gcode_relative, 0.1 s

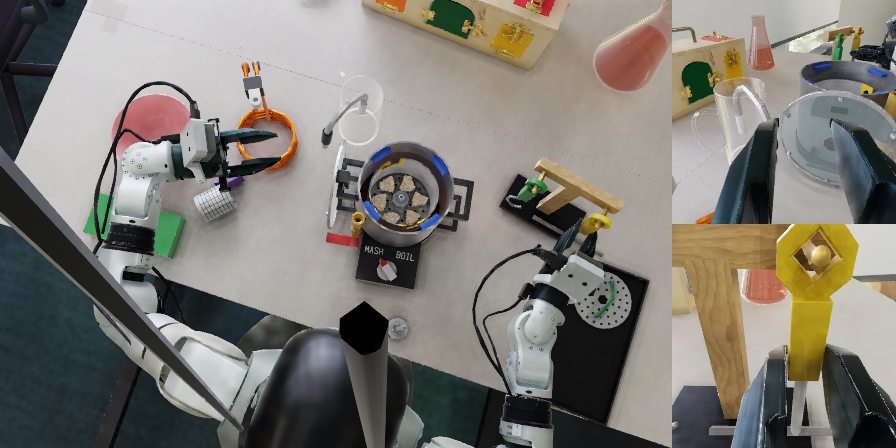R 369 -246 99, 99 -15 -5, -15 -99 -1, 16. L 295 207 160, 53 -85 0, -85 -53 0, 29. Camera 87 24 936, 18 7 -98, 38 -92 0

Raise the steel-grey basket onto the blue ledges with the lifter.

T1 G91 G1 X-3.9 Y0.8 Z-0.1 A0.0 B0.0 C0.0 S0.0
T2 G91 G1 X0.0 Y0.0 Z0.0 A0.0 B0.0 C0.0 S29.7
